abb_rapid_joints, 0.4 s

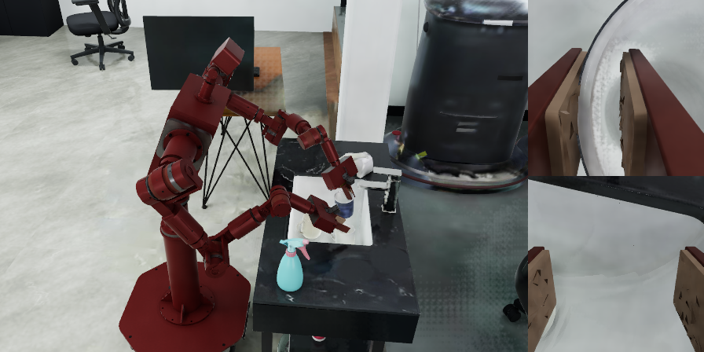R joints 144 -96 -101 -96 -1 71 -3, 657 -157 41, 82 17 -55, 25 -97 6, 43. L joints 3 94 -21 -66 -39 72 -21, 694 77 1, 46 -25 -85, -65 -75 -13, 9. Base. Camera 516 -1555 1193, -8 82 -56, 99 10 0
T_ROB_R: MoveAbsJ [143.8,-96.3,-101.1,-95.5,-0.5,70.5,-3.4], vmax, fine, tool0;
T_ROB_R: g_MoveTo 43.4;
T_ROB_L: MoveAbsJ [3.0,94.3,-21.0,-66.2,-38.7,72.5,-21.5], vmax, fine, tool0;
T_ROB_L: g_MoveTo 9.3;
Set_base [0.0,0.0,0.0];

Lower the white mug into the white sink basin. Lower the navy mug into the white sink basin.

T_ROB_R: MoveAbsJ [140.3,-94.1,-97.9,-106.1,-0.8,73.3,-0.4], vmax, fine, tool0;
T_ROB_R: g_MoveTo 48.8;
T_ROB_L: MoveAbsJ [6.2,96.0,-18.4,-59.5,-37.3,65.6,-20.3], vmax, fine, tool0;
T_ROB_L: g_MoveTo 0.0;
